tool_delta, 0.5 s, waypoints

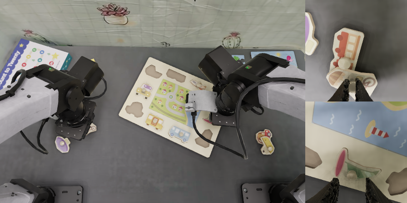R 188 590 140, 3 100 -4, 10 4 99, 32. L -188 604 105, -9 99 -13, 27 15 95, 10. Camera 627, 1 96 29, 100 -1 0

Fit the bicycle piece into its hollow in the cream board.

R480492472496505533501 L501496465499500521490
